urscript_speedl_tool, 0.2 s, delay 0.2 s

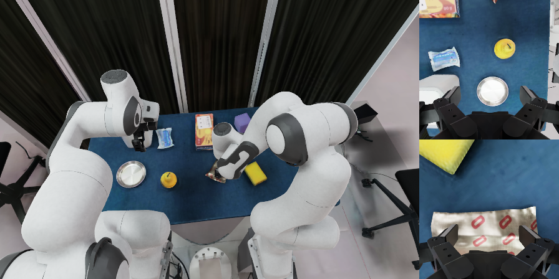R 70 1080 502, 8 100 -3, -48 1 -87, 85. L -252 785 486, 1 100 1, 2 1 -100, 85. Camera 1097, 0 85 53, 100 0 0

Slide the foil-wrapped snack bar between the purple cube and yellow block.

speedl(in_tool([0.010, -0.110, 0.000, -0.02, -0.08, 0.48]), a=5) # right
rq_move(0) # right
speedl(in_tool([0.000, 0.000, 0.000, 0.00, 0.00, 0.00]), a=5) # left
rq_move(0) # left
